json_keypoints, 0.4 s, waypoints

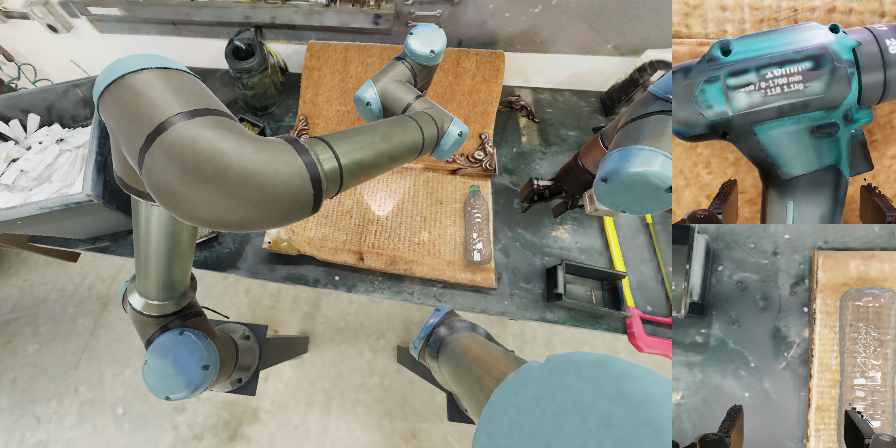R 378 -397 178, -5 0 -100, 5 100 0, 65. L 666 -94 104, 24 1 -97, 4 100 2, 76. Camera 77 1 748, 38 9 -92, 10 -99 -6
{"right": {"points": [383.5, -397.0, 297.7, 375.4, -439.6, 177.9, 380.1, -354.7, 177.6]}, "left": {"points": [637.0, -95.9, 220.6, 668.4, -46.7, 105.4, 664.2, -142.2, 103.1]}}

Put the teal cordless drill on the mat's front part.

{"right": {"points": [383.1, -396.9, 297.7, 375.2, -439.7, 178.0, 379.8, -354.6, 177.6]}, "left": {"points": [637.4, -95.9, 217.1, 668.3, -67.8, 101.5, 666.0, -120.2, 100.1]}}
